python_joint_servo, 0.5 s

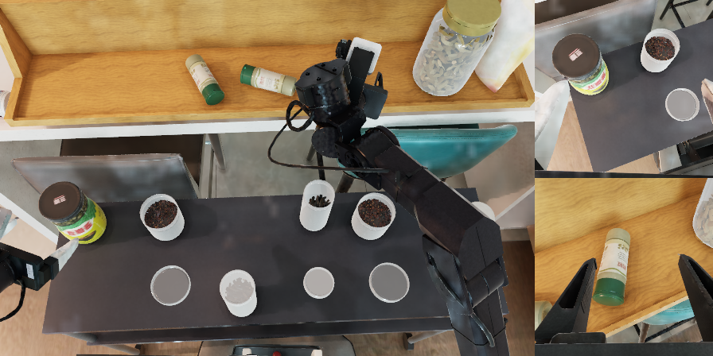R joints 35 130 -115 15 -49 27, 510 -125 175, 91 -29 -30, -32 -94 -5, 69. L joints 33 70 -49 31 -37 35, 226 366 138, 78 -23 -57, -29 -96 0, 99. Camera 6 15 776, 45 1 -89, 2 -100 -1
right.servo_j([0.609, 2.260, -2.000, 0.270, -0.859, 0.465])
right.gripper.move(0.069)
left.servo_j([0.580, 1.214, -0.859, 0.548, -0.640, 0.613])
left.gripper.move(0.099)

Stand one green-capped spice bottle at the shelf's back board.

right.servo_j([0.707, 2.386, -2.098, 0.441, -0.961, 0.618])
right.gripper.move(0.068)
left.gripper.move(0.100)
